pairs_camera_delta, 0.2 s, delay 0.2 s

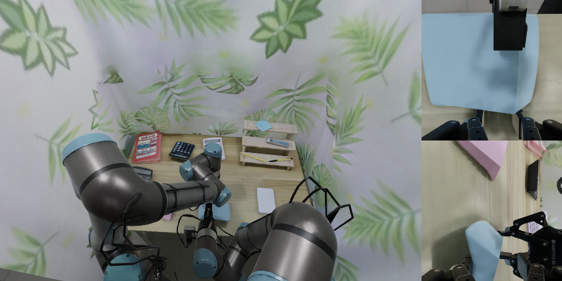R -8 321 919, 4 -22 98, 5 -97 -22, 61. L -1 288 1014, -4 81 59, -100 -7 2, 41. Camera 986, 2 -63 -77

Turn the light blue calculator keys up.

R: position x=+0 y=-6 z=+1 rotation rx=+0.1 ry=-0.1 rz=+0.1 grip=-53 | L: position x=+0 y=+0 z=+0 rotation rx=-0.1 ry=+0.0 rz=+0.0 grip=-1
